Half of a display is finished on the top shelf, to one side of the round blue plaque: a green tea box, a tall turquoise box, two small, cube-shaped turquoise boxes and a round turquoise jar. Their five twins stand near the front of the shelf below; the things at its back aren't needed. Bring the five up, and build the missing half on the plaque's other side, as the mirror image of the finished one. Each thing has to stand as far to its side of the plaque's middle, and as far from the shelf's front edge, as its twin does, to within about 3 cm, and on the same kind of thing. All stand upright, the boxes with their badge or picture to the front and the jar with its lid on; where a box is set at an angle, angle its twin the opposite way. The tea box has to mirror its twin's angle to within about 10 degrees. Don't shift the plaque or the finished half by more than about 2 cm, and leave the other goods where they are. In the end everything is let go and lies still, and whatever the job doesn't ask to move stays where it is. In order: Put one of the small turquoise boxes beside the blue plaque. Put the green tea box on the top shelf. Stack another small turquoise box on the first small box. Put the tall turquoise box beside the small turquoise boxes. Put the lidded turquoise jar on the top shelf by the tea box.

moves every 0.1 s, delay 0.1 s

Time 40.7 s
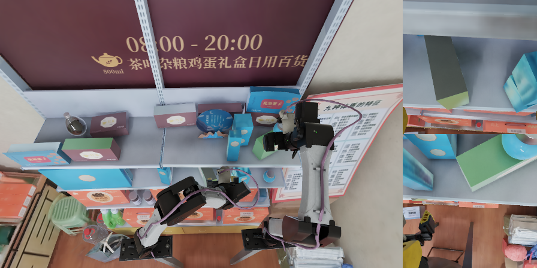C556 R570673352497589546600500506094 L520751351495559580600500507094

L521514504511496501500
L523514506512495500500
L530520507514495500500
L520517503511496502500
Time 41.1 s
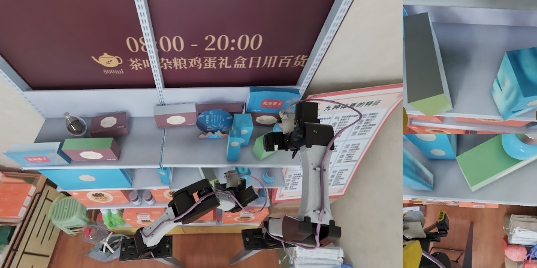C556 R570673352497589546600500506094 L529758352494553585600499508094

L517518503511496503500
L520516505513495502500
L522518506513495502500
L521522504513495503500
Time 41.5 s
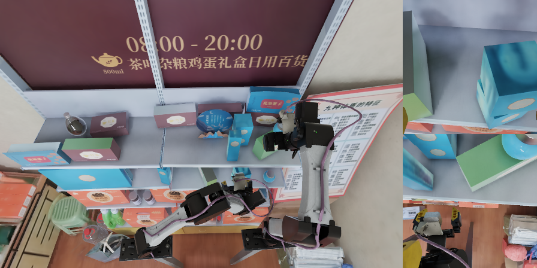C556 R570673352497589546600500506094 L538765353493546589600498510094

L518523503512494504500
L518521505512494505500
L514520505512494506500
L503513502509495507500
